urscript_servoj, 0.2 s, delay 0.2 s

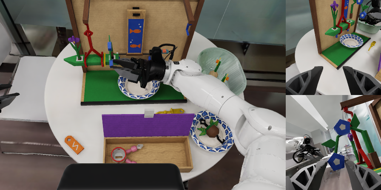R joints -32 -57 13 -62 90 -10 65, 482 24 270, 10 95 28, 95 -1 -31, 25. L joints -3 21 13 -114 -67 14 -37, 387 312 271, 63 -61 -47, -69 -72 0, 30. Camera 3 -3 847, 53 -8 -84, -6 -100 6
servoj([-0.5594, -0.9924, 0.2200, -1.0737, 1.5648, -0.1802, 1.1372]) # right
rq_move(163) # right
servoj([-0.0483, 0.3632, 0.2211, -1.9850, -1.1710, 0.2472, -0.6439]) # left
rq_move(145) # left

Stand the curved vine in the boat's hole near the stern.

servoj([-0.5699, -1.0123, 0.2399, -1.0407, 1.5598, -0.1839, 1.1535]) # right
rq_move(255) # right
rq_move(144) # left
